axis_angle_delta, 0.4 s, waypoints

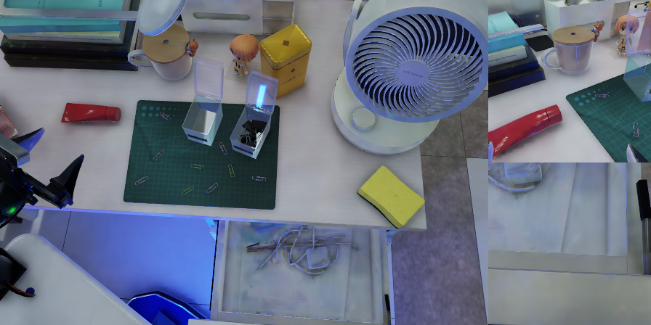R 253 -288 -66, 47 31 -83, 52 -85 -3, 0. L 233 312 115, 97 6 -24, 5 -100 -2, 88. Camera 219 -117 735, 26 23 -94, 57 -82 -5

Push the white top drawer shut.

right position: 9.1 4.8 0.7; rotation: 0.48 -0.88 -0.05 16.6
left position: 0.0 0.0 0.0
